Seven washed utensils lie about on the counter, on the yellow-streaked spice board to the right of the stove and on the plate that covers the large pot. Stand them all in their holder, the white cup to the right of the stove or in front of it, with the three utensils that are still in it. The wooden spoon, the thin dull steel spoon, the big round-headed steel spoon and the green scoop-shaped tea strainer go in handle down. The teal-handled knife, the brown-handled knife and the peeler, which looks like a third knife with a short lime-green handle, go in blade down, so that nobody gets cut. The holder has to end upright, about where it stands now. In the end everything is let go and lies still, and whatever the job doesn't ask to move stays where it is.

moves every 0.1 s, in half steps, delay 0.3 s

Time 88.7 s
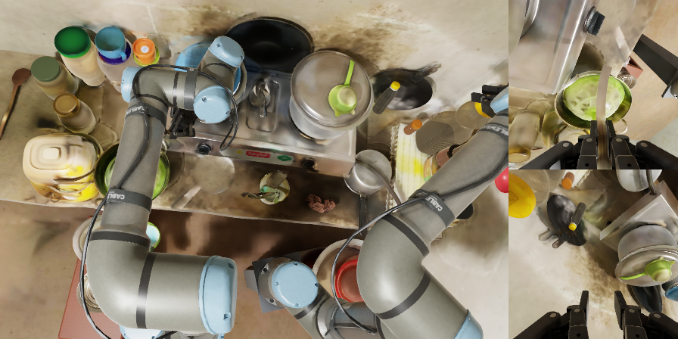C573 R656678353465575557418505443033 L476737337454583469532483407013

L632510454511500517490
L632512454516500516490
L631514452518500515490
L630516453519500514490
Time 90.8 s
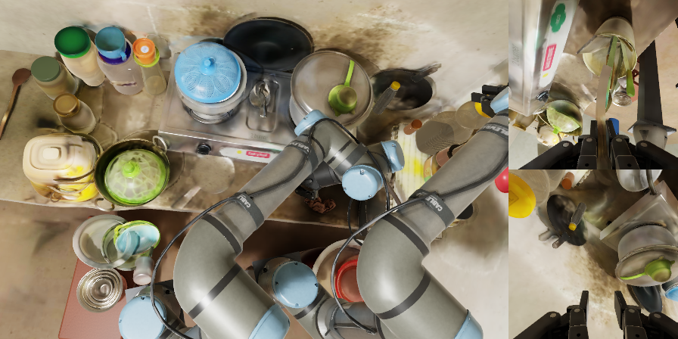C573 R656678353465575557418505443033 L548745309432573493536525410013

L487544501485484494490
L497556504494492497490
L503550505
L506542506
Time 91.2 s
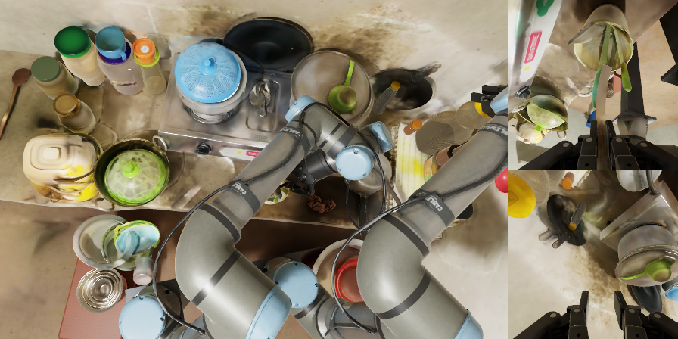C573 R656678353465575557418505443033 L545750308436573475548512413013

L505536504
L504528503
L504524503
L503516501
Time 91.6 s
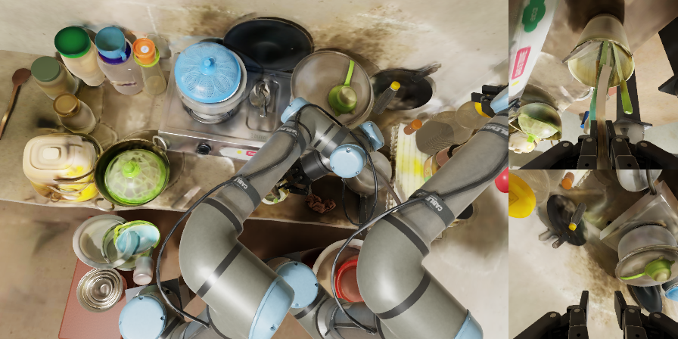C573 R656678353465575557418505443033 L545757309436573474549512414013

L502512499
L502504499
hold
hold
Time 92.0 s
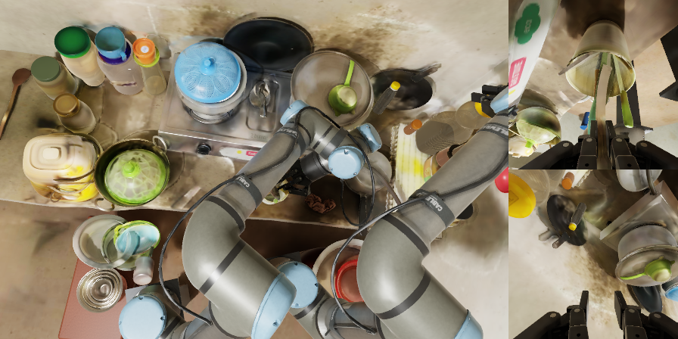C573 R656678353465575557418505443033 L546760309436573474549512414012

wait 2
L501506502
L503512501
L503516501
L503518501
L501518502
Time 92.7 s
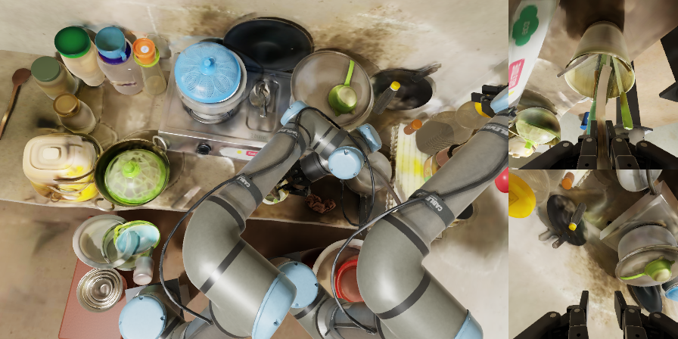C573 R656678353465575557418505443033 L546761310436573474549512414012

L503518501
L503516501
L503516501
L503518501
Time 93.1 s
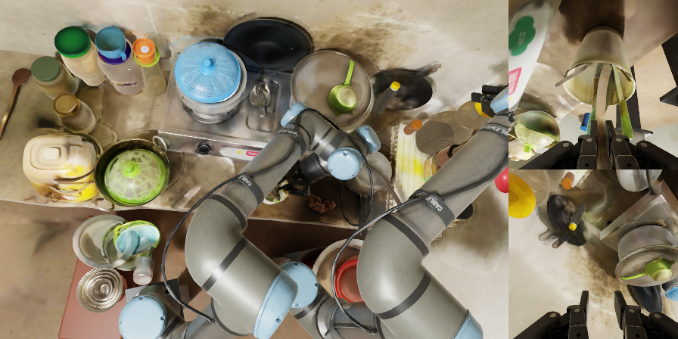C573 R656678353465575557418505443033 L547764310436573474549512414012

L503518501
L503518501
L501516502
L501518502
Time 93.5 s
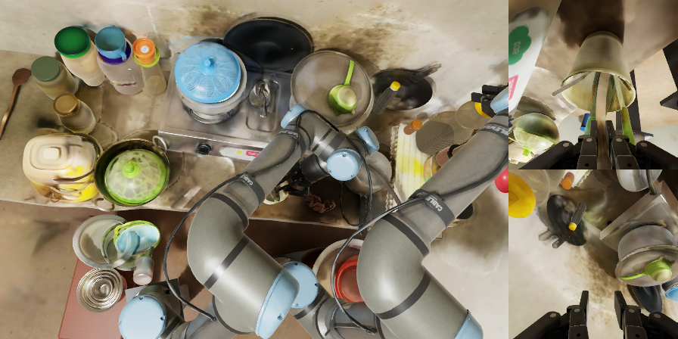C573 R656678353465575557418505443033 L547767310436573474549512414012

L503518501
L503518501
L503516501
L500512500
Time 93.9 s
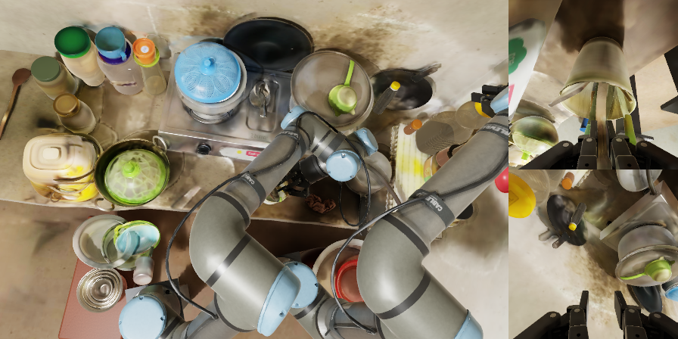C573 R656678353465575557418505443033 L548770310436573474549512414013

L500506500
hold
hold
hold
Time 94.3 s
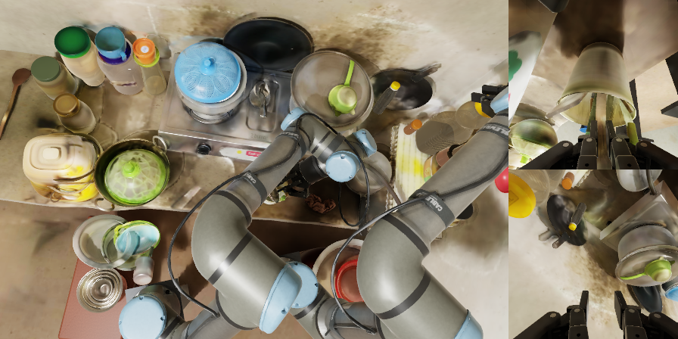C573 R656678353465575557418505443033 L548772310436573474549512414013

L500500500500500500515
L500498500500500500515
L500500500500500500515
L500500500500500500506
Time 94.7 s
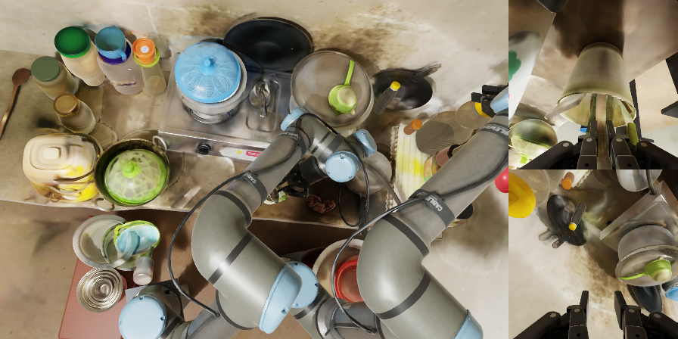C573 R656678353465575557418505443033 L548772310436573474549512414017

L503500501
L506498503
L517496506
L524494510
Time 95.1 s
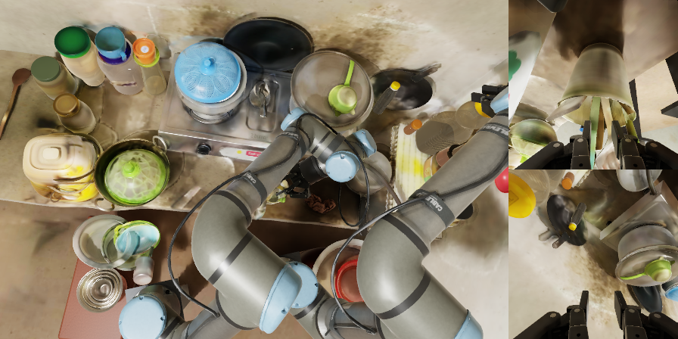C573 R656678353465575557418505443033 L548772311436573474549512414027

L538488511
L545482511
L546450493506496503500
L538422474514490508500
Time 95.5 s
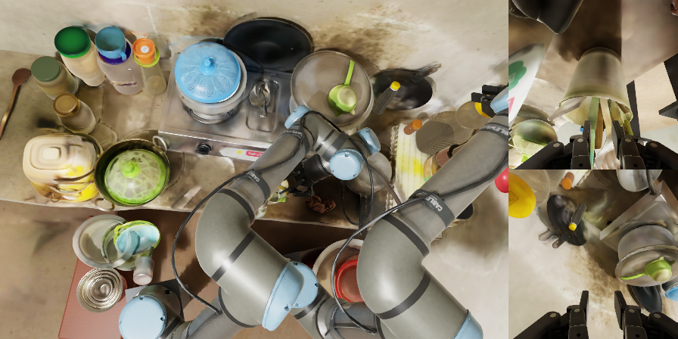C573 R656678353465575557418505443033 L552771312436573474549512414027

L511388457524480514506
L486372458530472518506
L446370473534460520505
L423378490535452522500
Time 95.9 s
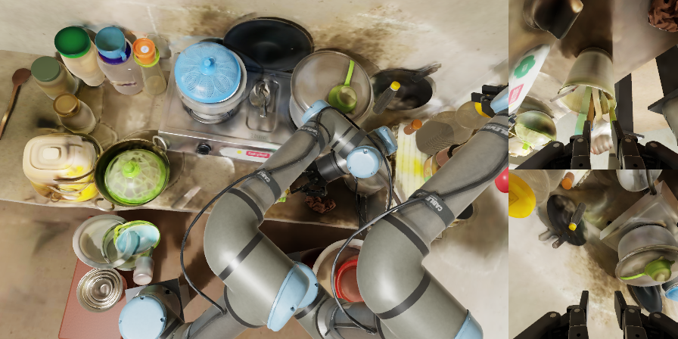C573 R656678353465575557418505443033 L559759309434571475553520418028

L399400520533444523500
L389414534530440522500
L380436553525438520500
L376446557521438518500
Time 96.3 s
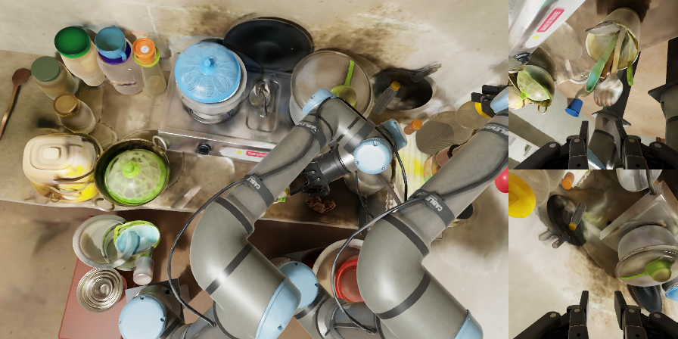C573 R656678353465575557418505443033 L547737306432568471569544442033

L375462563519438517500
L373468564519438517500
L373476564516438516500
L370480563516438516500
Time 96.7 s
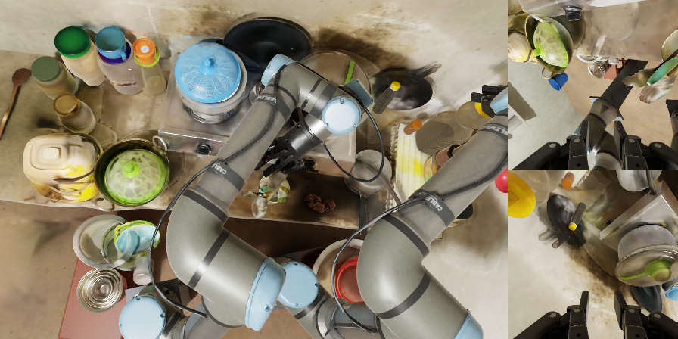C573 R656678353465575557418505443033 L525727316439565455578559479033

L371488560514440517500
L370496558514440517500
L370502558511442517500
L367506558514440517500
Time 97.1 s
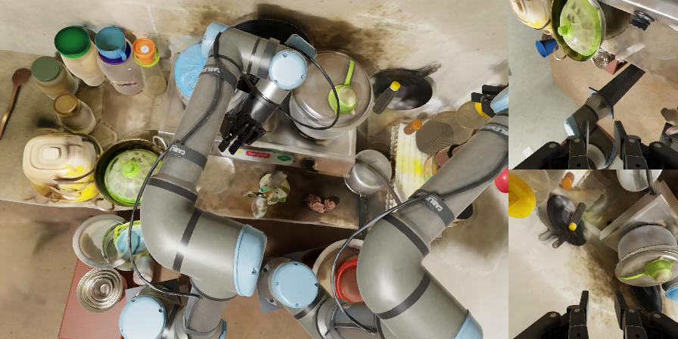C573 R656678353465575557418505443033 L502724327452564440572568515033

L368512555512442518500
L365516554515442519500
L367522553512446518500
L367524553513446520500
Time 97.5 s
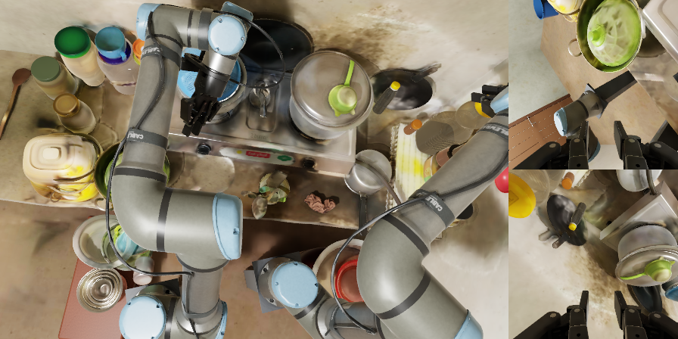C573 R656678353465575557418505443033 L478724338470565431553572545033

L368530550513448520500
L366532551515448519500
L367538549515450519500
L369538548515450519500
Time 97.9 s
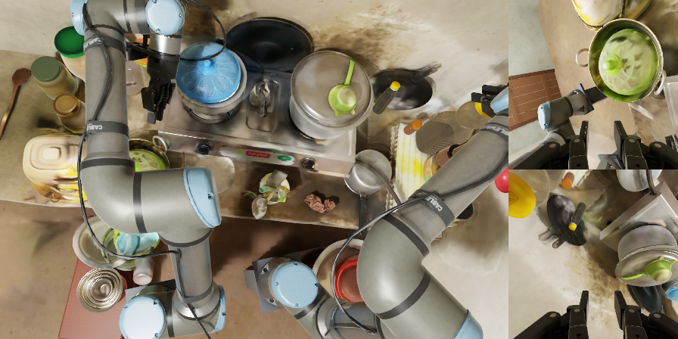C573 R656678353465575557418505443033 L454729348486569429525572565033

L369542545514450522500
L369544545514450522500
L368546546516452521500
L368548546516452521500
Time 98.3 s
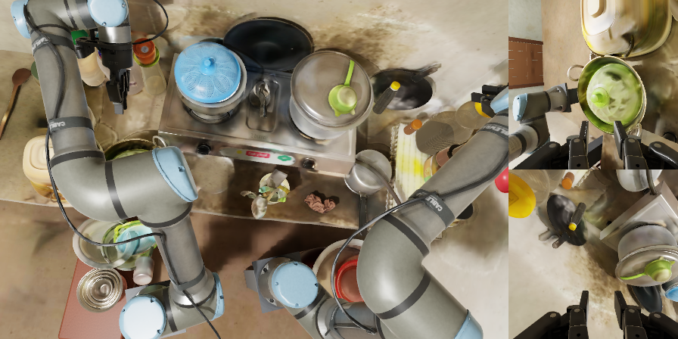C573 R656678353465575557418505443033 L430736356499574433494567574033

L368550546516454521500
L371552544516454521500
L369552545518454520500
L370552547519454522500
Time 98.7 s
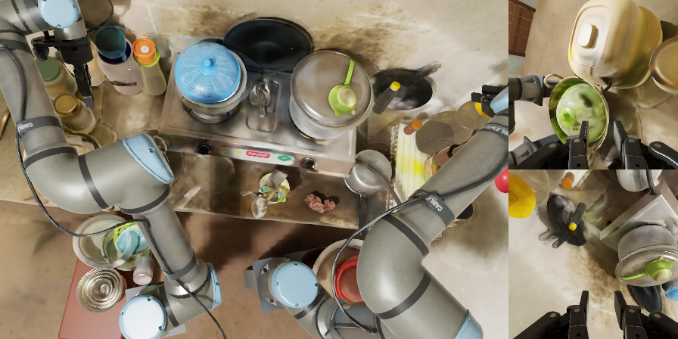C573 R656678353465575557418505443033 L403746366508582443459555573033

L370552549519454522500
L371552548521454521500
L372552550522454520500
L372554550522454520500
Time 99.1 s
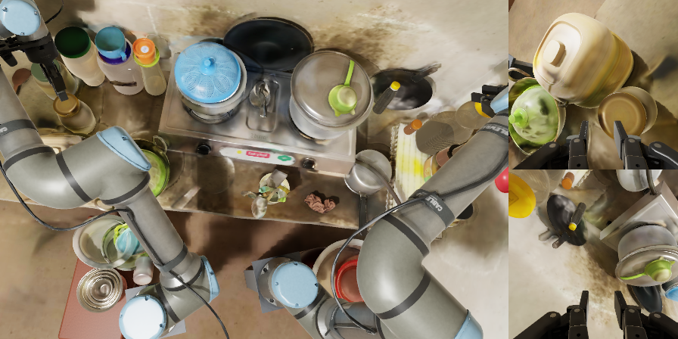C573 R656678353465575557418505443033 L380755375511589456433539563033

L371554551523456521500
L370554549523456521500
L371554548525456520500
L372556550526456518500
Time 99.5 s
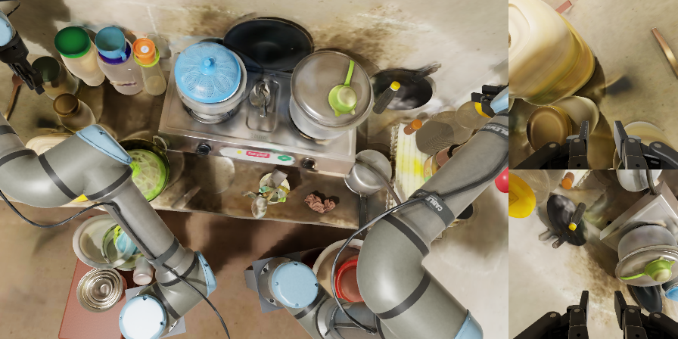C573 R656678353465575557418505443033 L359763383510595471415523547033

L386560545524460514500
L397560541521466513500
L431554524515476510500
L454546516511484508500
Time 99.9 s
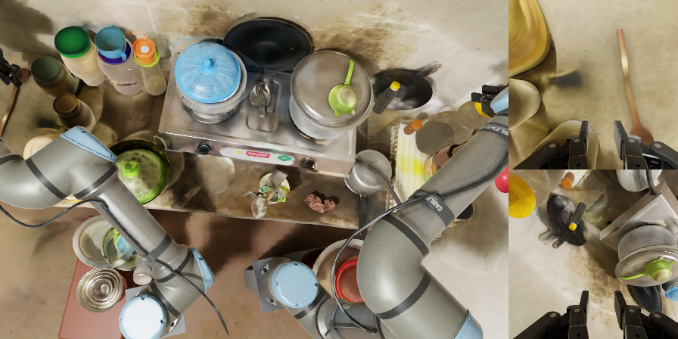C573 R656678353465575557418505443033 L335775393503599490403506522033

L481534503504492503500
L488518502
L496512497
L497506499
